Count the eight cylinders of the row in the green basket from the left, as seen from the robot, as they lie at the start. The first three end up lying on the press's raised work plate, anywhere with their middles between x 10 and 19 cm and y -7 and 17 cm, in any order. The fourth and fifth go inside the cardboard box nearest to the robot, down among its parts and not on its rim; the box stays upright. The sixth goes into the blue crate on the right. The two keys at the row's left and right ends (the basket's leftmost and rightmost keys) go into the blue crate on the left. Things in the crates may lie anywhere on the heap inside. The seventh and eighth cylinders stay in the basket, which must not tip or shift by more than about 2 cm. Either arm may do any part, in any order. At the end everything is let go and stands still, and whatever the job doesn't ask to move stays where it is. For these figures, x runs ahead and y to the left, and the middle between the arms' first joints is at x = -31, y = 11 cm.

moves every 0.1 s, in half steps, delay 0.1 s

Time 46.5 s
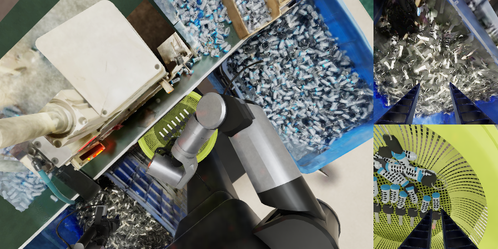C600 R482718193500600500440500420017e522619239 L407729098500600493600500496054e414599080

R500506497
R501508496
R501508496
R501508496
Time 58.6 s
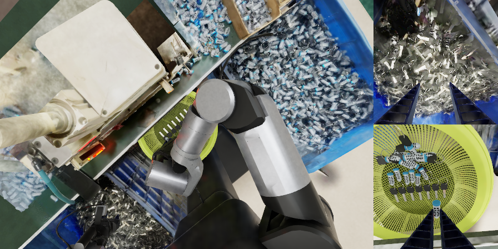C600 R480696203491599507423498437012e520601247 L407729098500600493600500496054e414599080

R456408557520478523490
R454406556520480523490
R453404555522480524490e509410512
R454406553522478524490e515408509
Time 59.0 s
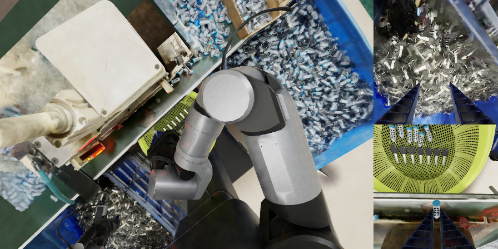C600 R471678214473594519434496425012e521586251 L407729098500600493600500496054e414599080

R456408554523478523490
R458410554521480521490
R457420550519484522490
R453430547517488521490
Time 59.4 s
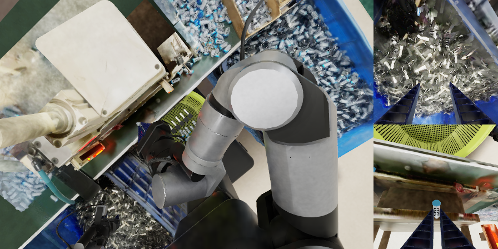C600 R462659225455585528446499416012e527571253 L407729098500600493600500496054e414599080

R466458532512494514490
R474480523507498510490
R478492519504500508490
R480492520504502508490
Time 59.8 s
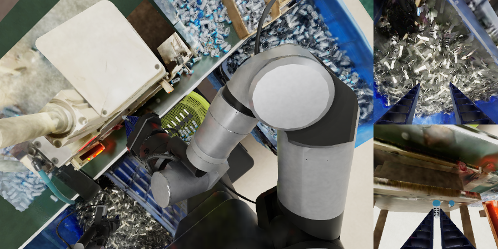C600 R455651231445577532450500413012e531568254 L407729098500600493600500496054e414599080

R478492519505500506490
R478492519505500506490
R479492517504500508490
R482506514505500506490
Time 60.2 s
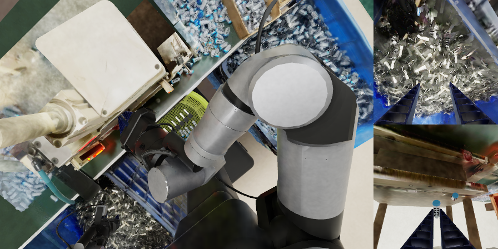C600 R450649235441573534450500414012e531569255 L407729098500600493600500496054e414599080

R485518513504500505490
R485524513502500504490e499538504
R485524513502500504490e501540506
R485518509
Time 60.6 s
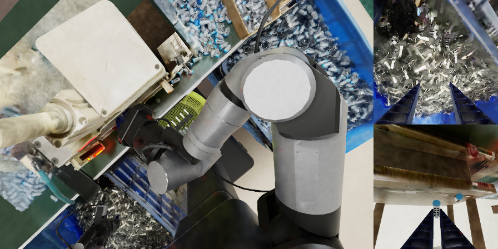C600 R447652238438569536450500414012e531573255 L407729098500600493600500496054e414599080

R492510504502500501514
R497502500502500501508
R500502500500500500506
hold
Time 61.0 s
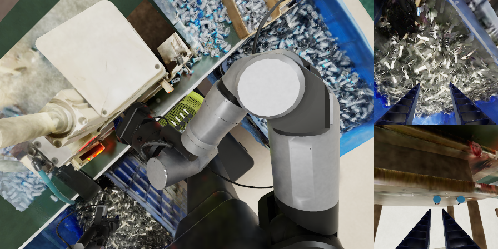C600 R445653239437568537450500414021e530576255 L407729098500600493600500496054e414599080

hold
hold
R515484491500500497500
R526468482496500495500
R532452472493498490500
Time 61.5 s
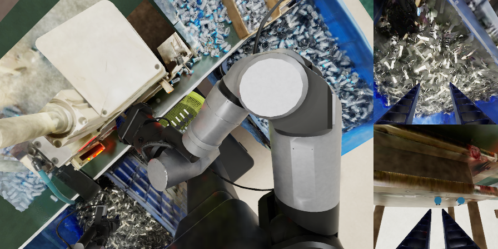C600 R448651237439571536449500414021e532572255 L407729098500600493600500496054e414599080

R538450466489498481500
R541444461487496477500
R541442461486496476500
R534448466487498480500
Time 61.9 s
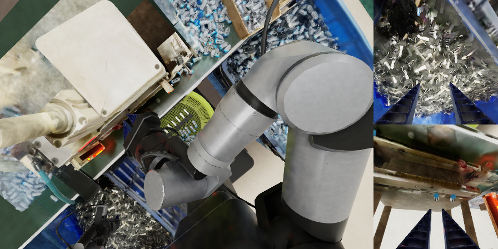C600 R458644231451582529450501413021e535562254 L407729098500600493600500496054e414599080

R528454471489498484500
R513472483493498492500
R497484498
R497496500
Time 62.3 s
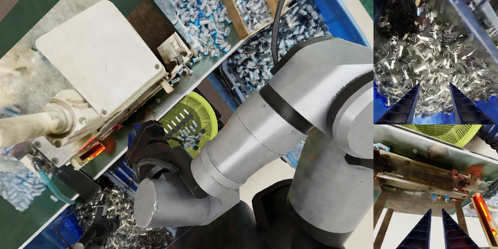C600 R463638226460589523451500413021e539554252 L407729098500600493600500496054e414599080

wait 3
R500508500e494506501
R502538501498500493500e482524507
R510582497494502485500e467550510
R516622492490502477500e456578514
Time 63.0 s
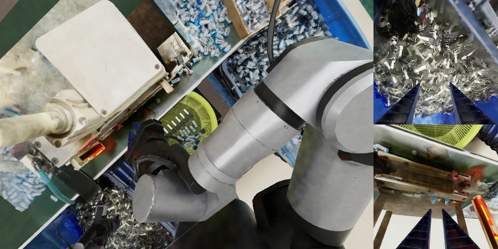C600 R462644226462590521451500413021e536560253 L407729098500600493600500496054e414599080

R531654483488500473500e456602511
R545672471486500472500e462620506
R564684453486498469500e467632497
R577682436485496471500e478638486
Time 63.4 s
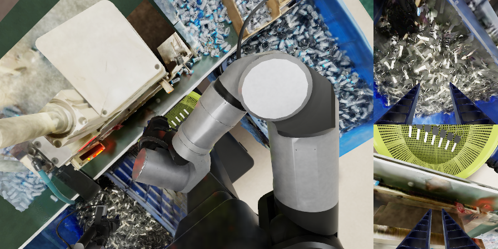C600 R470678220480597513452502412021e528581254 L407729098500600493600500496054e414599080

R585670422485496473500e490636477
R586648415486494476500e497624468
R579620417487494480500e502604464
R562586432491494485500e507578468
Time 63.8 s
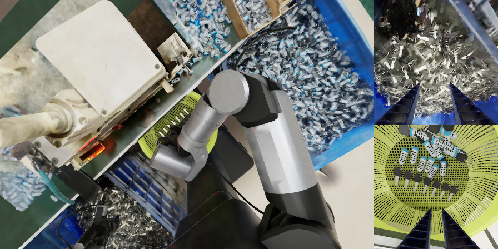C600 R484705206494600504455501410021e526603250 L407729098500600493600500496054e414599080

R540550455495496491500e504548478
R518520483e502520491
R504504498
hold
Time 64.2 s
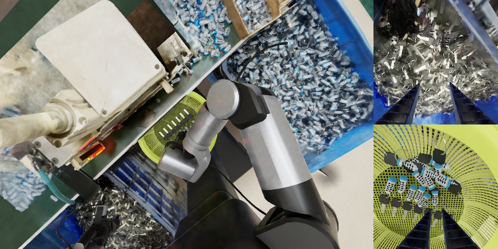C600 R490714199500600500457500410021e527612246 L407729098500600493600500496054e414599080

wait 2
R503504500
R503508500
R503512500500502500500
R501508498
R502508497e514516495
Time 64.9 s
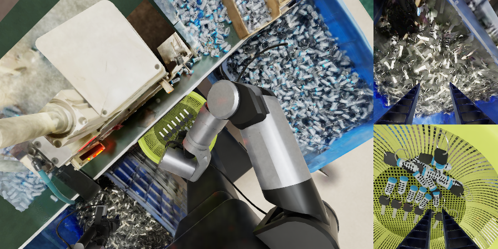C600 R491715199500600500457500410021e528613246 L407729098500600493600500496054e414599080

R501508498500502500500e514518495
R501510498
R497506500500504500500
R498506499
